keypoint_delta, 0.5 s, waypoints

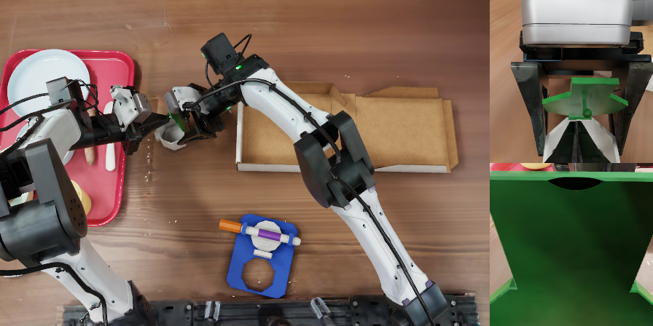R -150 861 338, -79 50 -35, -40 0 92, 62. L -173 813 336, 85 41 33, 38 -5 -92, 0. Camera 905, -1 96 29, 100 1 0

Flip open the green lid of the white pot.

R500500500496500509504500491 L478492499498503504498500504
